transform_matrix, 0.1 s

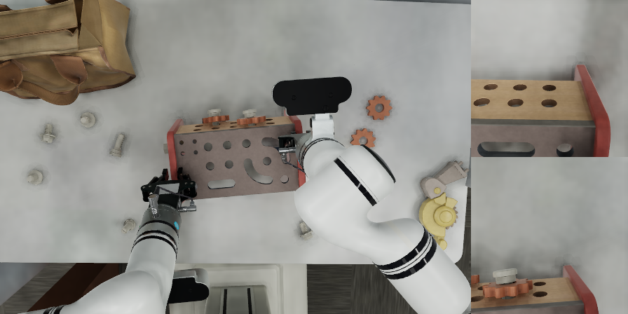R 436 -113 166, 7 -3 -100, 8 -100 4, 22. L 366 117 168, 31 3 -95, -9 100 1, 22. Camera 489 4 858, -13 0 -99, 0 -100 0
right matrix: 0.994 0.082 0.071 0.436 0.085 -0.996 -0.030 -0.113 0.069 0.036 -0.997 0.166; gripper: 0.022
left matrix: -0.948 -0.085 0.308 0.366 -0.079 0.996 0.033 0.117 -0.310 0.007 -0.951 0.168; gripper: 0.022

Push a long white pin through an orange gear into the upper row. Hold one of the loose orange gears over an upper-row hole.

right matrix: 0.994 0.083 0.072 0.436 0.086 -0.996 -0.029 -0.111 0.069 0.035 -0.997 0.171; gripper: 0.027
left matrix: -0.948 -0.083 0.308 0.365 -0.080 0.997 0.025 0.115 -0.309 -0.001 -0.951 0.172; gripper: 0.027
